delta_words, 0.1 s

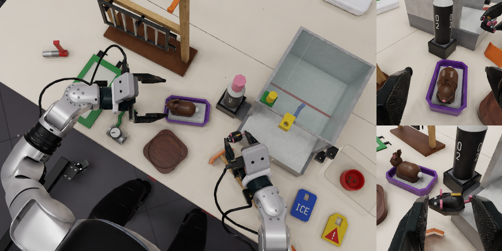R 108 763 154, -32 33 89, 94 0 34, 45. L -59 745 244, 96 26 9, 10 0 -100, 76. Camera 849, 0 97 24, 100 0 0

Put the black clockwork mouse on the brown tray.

R left 41 down 12 near 8 ccw 6 close 45 L right 0 tipaway 0 close 1
